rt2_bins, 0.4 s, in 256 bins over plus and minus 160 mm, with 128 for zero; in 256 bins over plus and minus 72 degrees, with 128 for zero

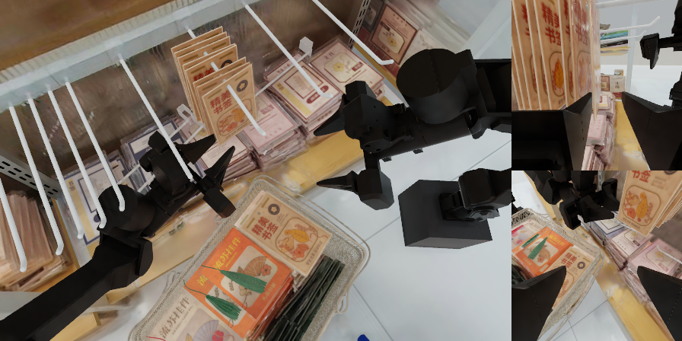R 186 -166 251, 39 66 -65, 86 -52 -1, 86. L 304 -42 215, 27 -95 11, -96 -27 2, 35. Camera 55 29 680, 35 -19 -92, -50 -87 -1

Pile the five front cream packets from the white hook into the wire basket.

0 128 128 128 128 128 128 0 128 128 128 128 129 128 155
